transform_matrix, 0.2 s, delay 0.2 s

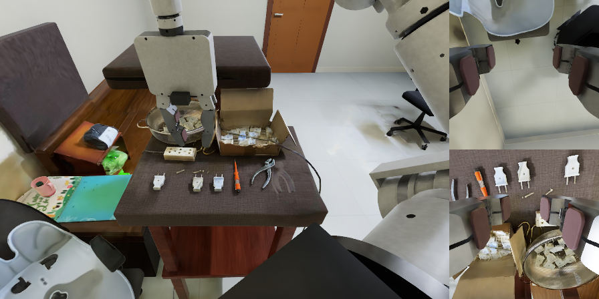R 495 -240 138, 2 -8 -100, 71 70 -5, 59. L 443 441 -25, -6 -1 -100, -65 -76 5, 102. Base. Head -35 40. Camera 48 -35 514, 63 -44 -65, -57 -82 0
right matrix: -0.705 0.709 0.017 0.495 0.706 0.704 -0.084 -0.240 -0.071 -0.047 -0.996 0.138; gripper: 0.059
left matrix: 0.760 -0.647 -0.058 0.443 -0.649 -0.761 -0.011 0.441 -0.037 0.046 -0.998 -0.025; gripper: 0.102
base: 0.000 0.000 0.000
head: -0.611 0.696

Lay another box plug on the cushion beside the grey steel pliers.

right matrix: -0.600 0.797 -0.074 0.507 0.800 0.595 -0.078 -0.345 -0.018 -0.105 -0.994 0.134; gripper: 0.072
left matrix: 0.760 -0.648 -0.058 0.443 -0.649 -0.760 -0.013 0.441 -0.036 0.048 -0.998 -0.025
head: -0.610 0.696
